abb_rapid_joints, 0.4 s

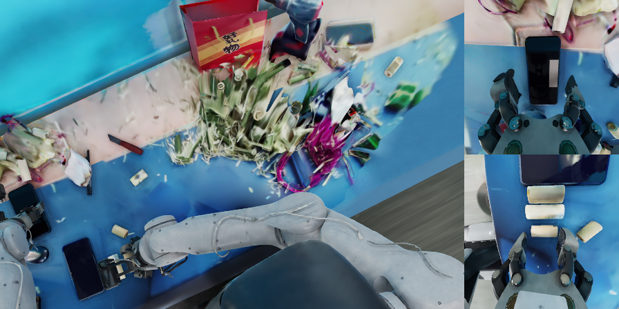R joints -31 -106 0 -49 -41 -13 45, 325 269 22, 3 52 -85, 100 -8 -1, 62. L joints 23 -46 -7 -40 4 -5 -34, 578 475 36, 48 0 -88, 0 -100 0, 92. Camera 210 28 1276, 20 -10 -97, -46 -89 0
T_ROB_R: MoveAbsJ [-31.1,-106.5,0.3,-49.3,-41.0,-13.3,45.0], vmax, fine, tool0;
T_ROB_R: g_MoveTo 62.4;
T_ROB_L: MoveAbsJ [23.0,-46.5,-7.5,-39.8,4.3,-5.5,-34.1], vmax, fine, tool0;
T_ROB_L: g_MoveTo 91.6;

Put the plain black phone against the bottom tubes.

T_ROB_R: MoveAbsJ [-28.0,-103.7,3.3,-58.4,-38.4,-10.5,51.6], vmax, fine, tool0;
T_ROB_L: g_MoveTo 92.8;
